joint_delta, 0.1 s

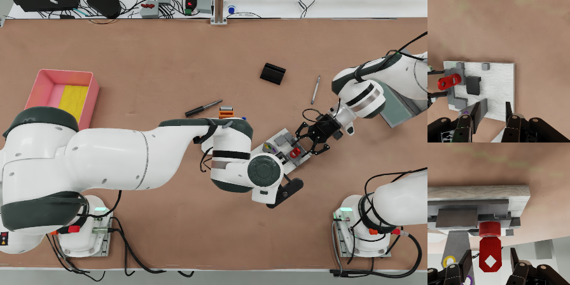R joints 3 14 5 -150 55 111 15, 236 -304 76, -53 69 -50, -80 -60 1, 56. L joints -88 24 5 -108 19 147 48, 128 -161 166, 24 -24 -94, -53 78 -34, 36. Camera -96 30 1036, 36 0 -93, 0 -100 0

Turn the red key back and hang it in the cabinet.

R497524503512503501488499 L501503500503499500501499
